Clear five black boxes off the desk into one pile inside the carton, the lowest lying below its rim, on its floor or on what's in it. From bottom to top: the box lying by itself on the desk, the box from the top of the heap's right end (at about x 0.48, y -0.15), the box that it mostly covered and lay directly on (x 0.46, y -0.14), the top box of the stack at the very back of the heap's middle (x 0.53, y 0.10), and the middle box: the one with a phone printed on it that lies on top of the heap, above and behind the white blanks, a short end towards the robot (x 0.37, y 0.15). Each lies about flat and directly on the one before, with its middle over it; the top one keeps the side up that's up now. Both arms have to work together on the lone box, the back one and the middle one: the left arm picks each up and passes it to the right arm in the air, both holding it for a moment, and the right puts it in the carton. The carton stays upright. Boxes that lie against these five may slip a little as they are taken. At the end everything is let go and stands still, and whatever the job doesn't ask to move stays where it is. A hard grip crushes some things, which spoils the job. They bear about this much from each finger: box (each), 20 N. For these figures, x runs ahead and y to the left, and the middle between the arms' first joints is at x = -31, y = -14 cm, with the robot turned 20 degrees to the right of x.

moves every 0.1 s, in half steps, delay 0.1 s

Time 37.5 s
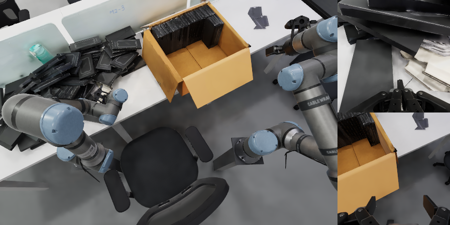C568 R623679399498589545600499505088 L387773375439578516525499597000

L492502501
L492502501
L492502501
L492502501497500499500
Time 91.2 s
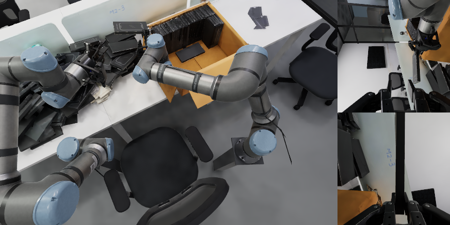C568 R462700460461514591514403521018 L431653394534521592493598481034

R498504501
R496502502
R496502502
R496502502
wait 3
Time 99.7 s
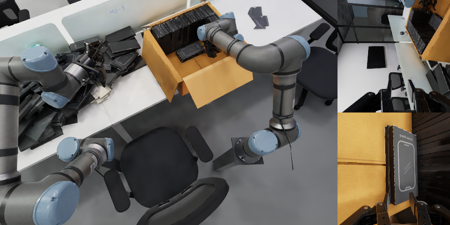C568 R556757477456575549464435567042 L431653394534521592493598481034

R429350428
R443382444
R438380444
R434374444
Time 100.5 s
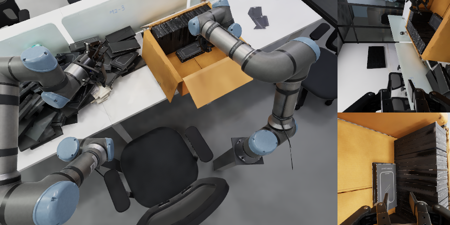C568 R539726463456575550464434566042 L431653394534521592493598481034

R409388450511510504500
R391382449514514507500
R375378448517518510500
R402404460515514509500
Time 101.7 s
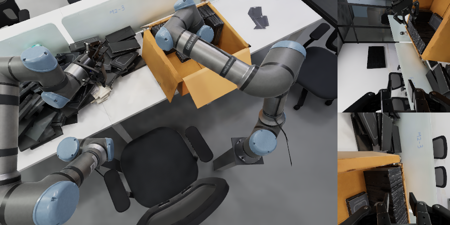C568 R500689447461559571483420557028 L431653394534521592493598481034

R367390451520522511500
R396414462517516508500
R429440472511512506500
R461466484506506504500
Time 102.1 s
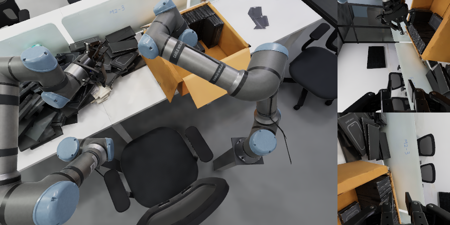C568 R485678442464551578491415552027 L431653394534521592493598481034

R481482491
R492492497
R497496499
hold
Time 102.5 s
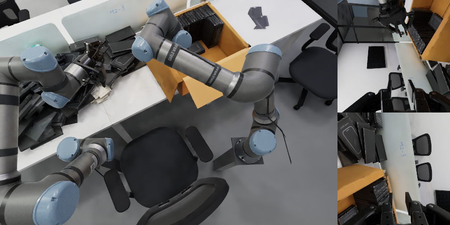C568 R483676441465550579493414551027 L431653394534521592493598481034

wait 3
R493510505
R471536519503502503500
R440574542507502506500
R402620567512504508500
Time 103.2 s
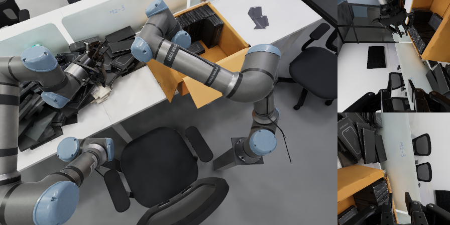C568 R481677442465549580493414550027 L431653394534521592493598481034

R375668589516504511500
R358712605518506512500
R389676586515504509500
R389700590516506511500
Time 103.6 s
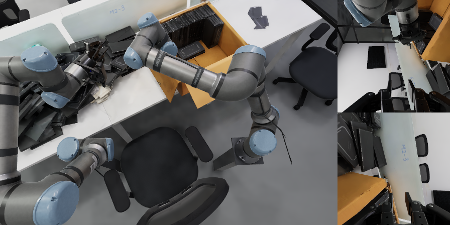C568 R466698453464543583498411545027 L431653394534521592493598481034

R396718591518506512500
R420674572513504510500
R424696575516506511500
R435702570516506511500
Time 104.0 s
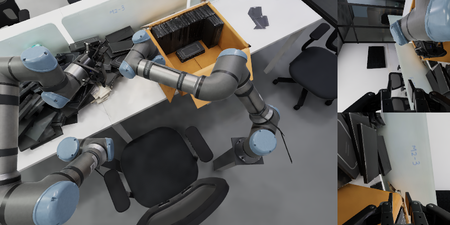C568 R454721463464536586503408539027 L431653394534521592493598481034

R442708567516506511500
R454694559516506511500
R469654544512506508500
R482604530507504506500
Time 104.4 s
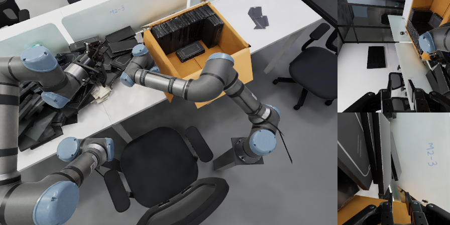C568 R447744470465528589508406533027 L431653394534521592493598481034

R492564517
R498534510
R498516505
R499506503
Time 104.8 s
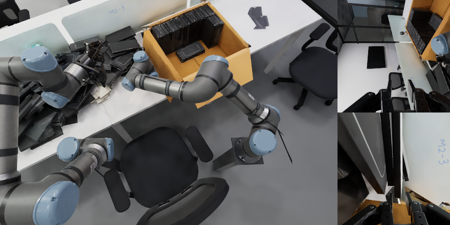C568 R446752472465527590510406532027 L431653394534521592493598481034

hold
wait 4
R497500508
R494500516
R492502521
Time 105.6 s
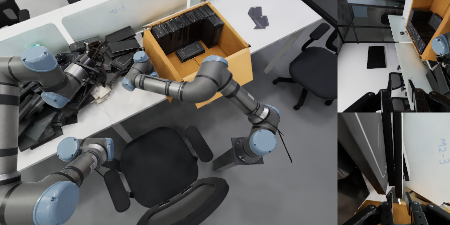C568 R446752473466526590510406532027 L431653394534521592493598481034

R493502518
R493504518
R493504518
R493506518
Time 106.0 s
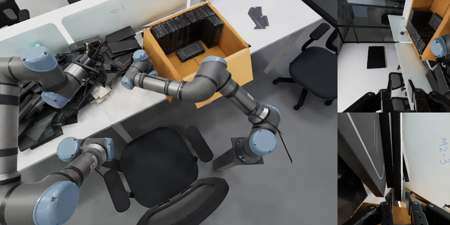C568 R445752475466526590510406532027 L431653394534521592493598481034

R493506518
R492504517
R494504516
R493502514
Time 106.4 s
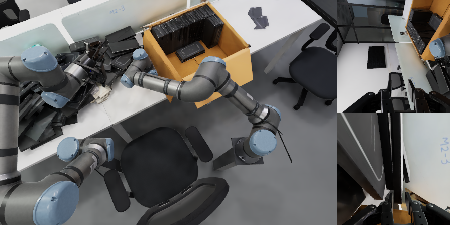C568 R444753478466526590510406532027 L431653394534521592493598481034

R495502513
R495502513
R496502511
R496502511
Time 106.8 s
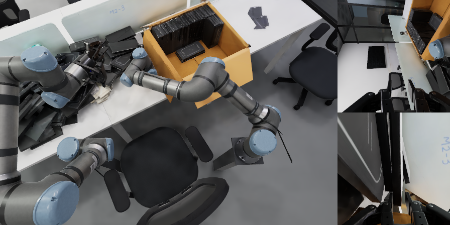C568 R443753479466526590510406532027 L431653394534521592493598481034

R495502509
R497502508
R497502508
R498502505
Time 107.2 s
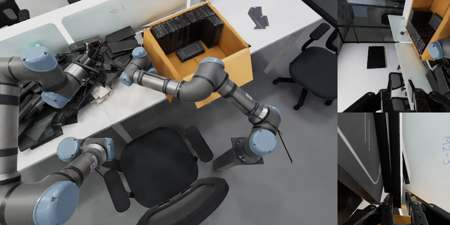C568 R443753481466526590510406532027 L431653394534521592493598481034

R498500505
R498500505
R498498505
R498498505
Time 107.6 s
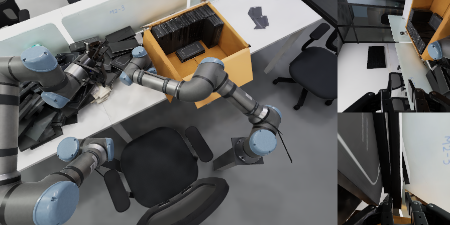C568 R443753481466526590510406532027 L431653394534521592493598481034

R498498505
R498498505
R498498505
R498498505
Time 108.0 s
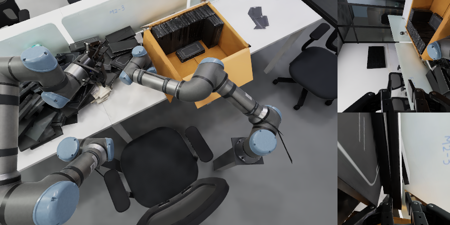C568 R443753482466526590510406532027 L431653394534521592493598481034

hold
R498498501500500500488
R498500501500500500488
R499500498500500500488
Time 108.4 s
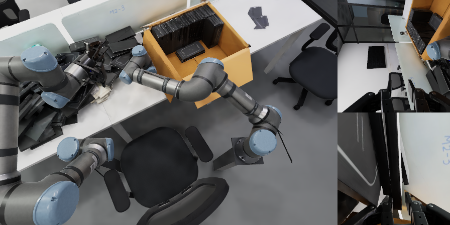C568 R443752483466526590510406532027 L431653394534521592493598481034

hold
hold
hold
hold
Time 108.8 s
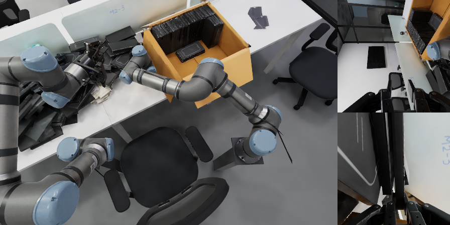C568 R443752483466526590510406532016 L431653394534521592493598481034

hold
hold
hold
hold
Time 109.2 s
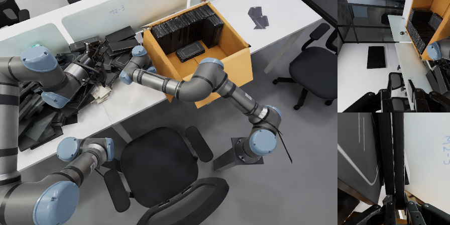C568 R443753482466527590510406532016 L431653394534521592493598481034

R499496503
R499496503
hold
hold
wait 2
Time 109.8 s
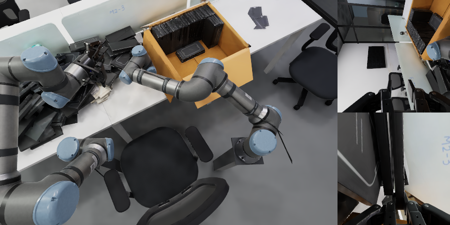C568 R442752483466526590510406531016 L431653394534521592493598481034

hold
R502504499
R502504499
R502504499
R502504499
hold
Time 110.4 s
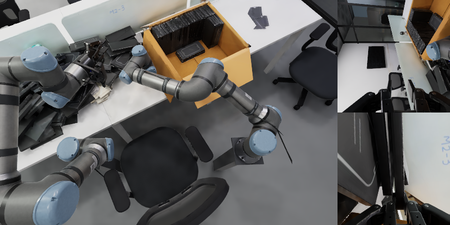C568 R442752483466526590510406532016 L431653394534521592493598481034

hold
hold
hold
R499474492
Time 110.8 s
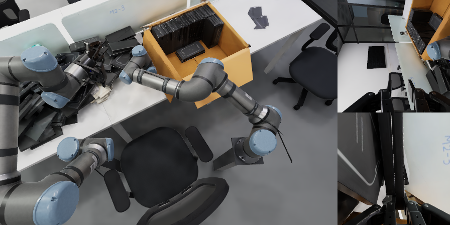C568 R443753483466527590510406532016 L431653394534521592493598481034

R500450485
R504418474
R507394466
R517374460
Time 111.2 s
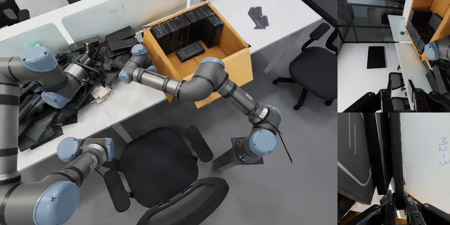C568 R443747481466527590510406532016 L431653394534521592493598481034

R524360455
R536350452
R544346450
R559348450
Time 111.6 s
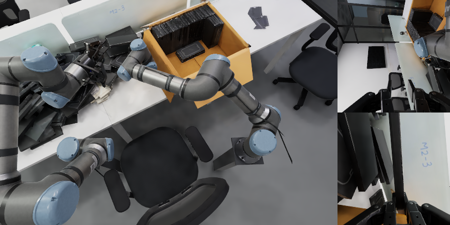C568 R446730476466527590510406532016 L431653394534521592493598481034

R571352452
R580356454
R589360455
R570394465
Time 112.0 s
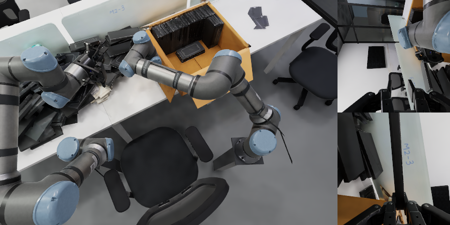C568 R455713470466527590510406532016 L431653394534521592493598481034

R549428477
R529458485
R515478494
R507488497
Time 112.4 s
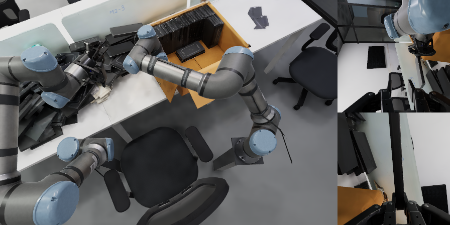C568 R460705467466527590510406532016 L431653394534521592493598481034

R504492498
R502494499
hold
hold
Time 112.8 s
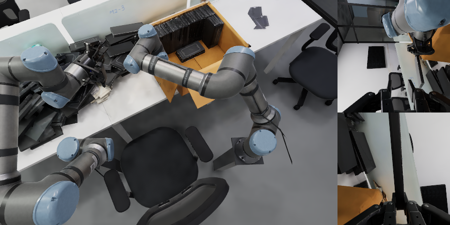C568 R461704467466526590510406532016 L431653394534521592493598481034

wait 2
R525500513500498496500
R598496545499498487500
R703494580496496476500
R691496572495498478500
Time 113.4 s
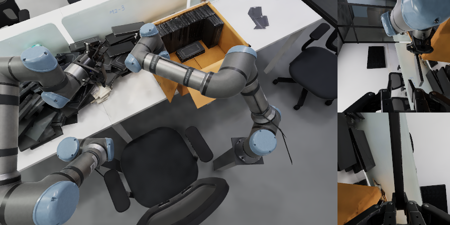C568 R467703470466528590507405532016 L431653394534521592493598481034

R782498582492496471500
R723500556492496477500
R806506546489494470500
R739506529492496477500
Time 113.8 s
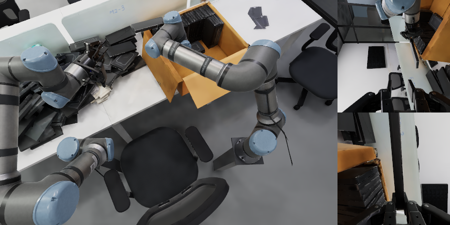C568 R497703479468534588496406535016 L431653394534521592493598481034

R806514506490494472500
R735512498491496480500
R776518473490494478500
R706516471493494484500
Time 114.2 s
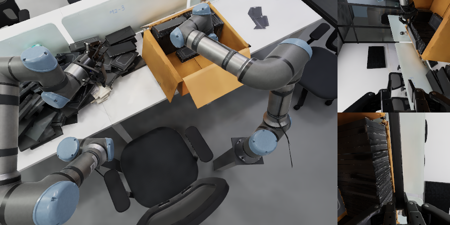C568 R530704481470541586486409538016 L431653394534521592493598481034

R718520455491494484500
R681518454492494486500
R632514462493496490500
R585510474495498493500
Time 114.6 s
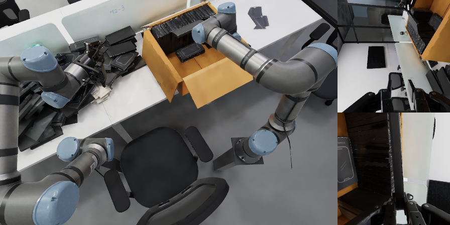C568 R555705476471545584479411541016 L431653394534521592493598481034

R546508484
R522504490
R511504495
R505502498
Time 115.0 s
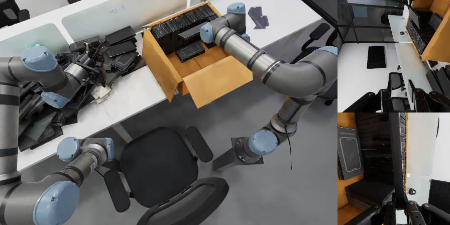C568 R560706474472547584478412542016 L431653394534521592493598481034

hold
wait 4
R493516509497498499500
R485558535489498494500
R475618568476496489500
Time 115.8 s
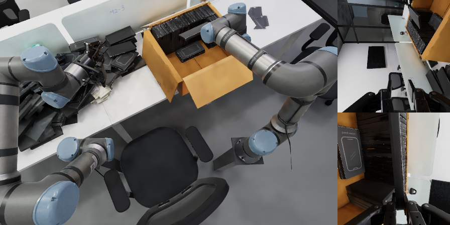C568 R560707475471548583477412542016 L431653394534521592493598481034

R470682596464494483500
R473730608454494481500
R481692587462496484500
R489692575463496486500
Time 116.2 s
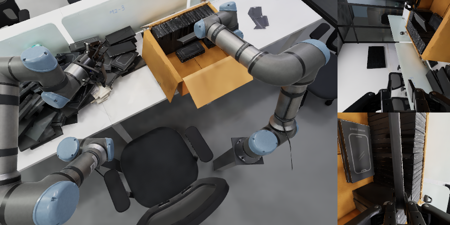C568 R557729486473561574470421554016 L431653394534521592493598481034

R495654554471498489500
R498612536480498494500
R499572522488498497500
R499540513493500499500
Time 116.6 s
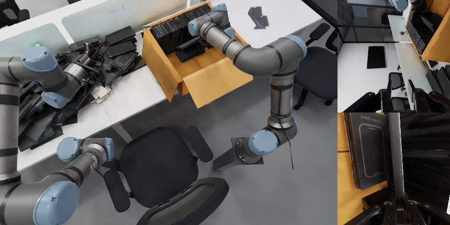C568 R556745492475570567467429562016 L431653394534521592493598481034

R501520506
R500510504
R501504502
hold
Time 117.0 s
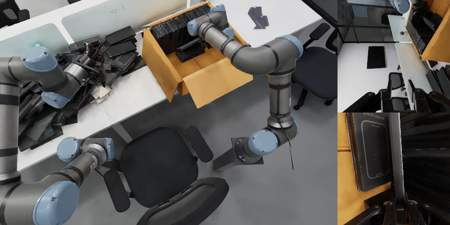C568 R556748493476571566466430563016 L431653394534521592493598481034

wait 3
R497508503
R496518506
R494526511
R493532514
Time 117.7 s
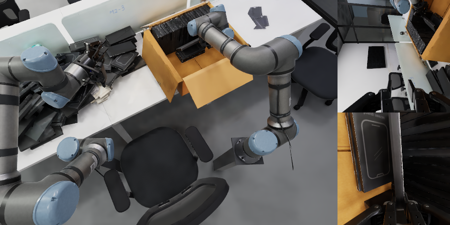C568 R556749493476572565467430564016 L431653394534521592493598481034

R494526511
R495518509
R497510503500498500527
R499504503500498500527
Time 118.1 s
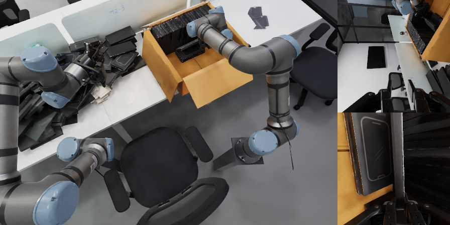C568 R555752494476572566467430564016 L431653394534521592493598481034

R498502501500498500527
R498500501500500500526
R503508492500500500510
R508514483
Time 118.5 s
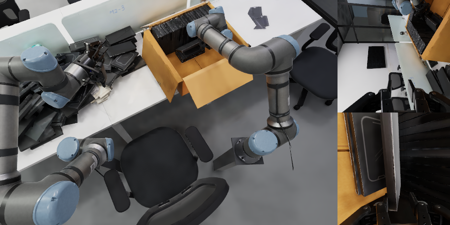C568 R555752495475572565466430564043 L431653394534521592493598481034

R510514483
R512516477
R515516474
R515520469
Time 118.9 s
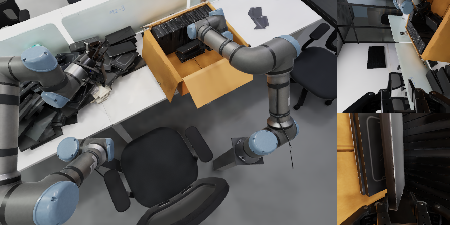C568 R556755492475572565466431564043 L431653394534521592493598481034

R518522466
R520524465
R519524463
R518522466
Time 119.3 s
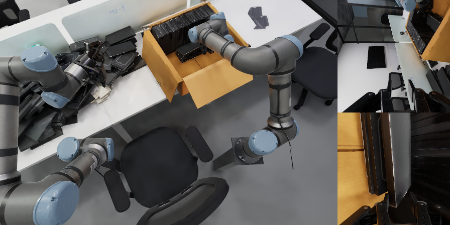C568 R558758488475572565466431564043 L431653394534521592493598481034

R518520466
R516512471
R513502475
R511464471
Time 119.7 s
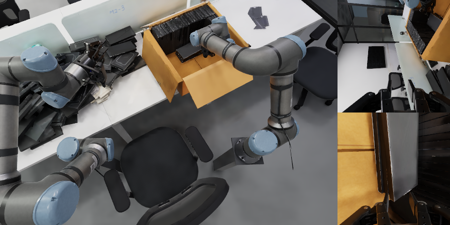C568 R560760485475572565466431564043 L431653394534521592493598481034

R511428465
R499386459
R486354454
R474338440503494503500
